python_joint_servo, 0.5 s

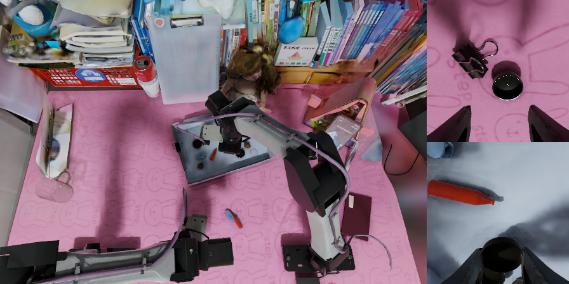R joints 35 126 95 -57 0 -45, 347 -67 32, 2 2 -100, 99 -17 2, 31. L joints -85 92 55 -52 0 -76, 21 51 57, 0 1 -100, -16 -99 -1, 45. Camera 48 -6 822, 37 -1 -93, -2 -100 0
right.servo_j([0.611, 2.205, 1.657, -0.993, 0.002, -0.794])
right.gripper.move(0.031)
left.servo_j([-1.490, 1.614, 0.955, -0.916, -0.001, -1.332])
left.gripper.move(0.045)

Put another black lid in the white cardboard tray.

right.servo_j([0.604, 2.228, 1.634, -0.977, 0.005, -0.783])
right.gripper.move(0.018)
left.servo_j([-1.494, 1.639, 0.976, -0.907, 0.000, -1.353])
